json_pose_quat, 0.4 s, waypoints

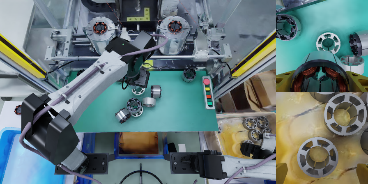R 57 -570 72, 38 -10 -92, -22 -98 1, 86. L 309 19 347, 15 -4 -99, -24 -97 0, 59. Camera 45 -3 944, 34 1 -94, -1 -100 -1
{"right": {"position": [0.057, -0.570, 0.072], "rotation": [0.028, 0.974, -0.107, 0.197], "gripper": 0.086}, "left": {"position": [0.309, 0.019, 0.347], "rotation": [0.009, 0.989, -0.123, 0.077], "gripper": 0.059}}

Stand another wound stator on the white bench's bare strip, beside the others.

{"right": {"position": [0.060, -0.559, 0.113], "rotation": [0.035, 0.974, -0.105, 0.198]}, "left": {"position": [0.325, 0.069, 0.408], "rotation": [0.010, 0.992, -0.010, 0.122], "gripper": 0.019}}
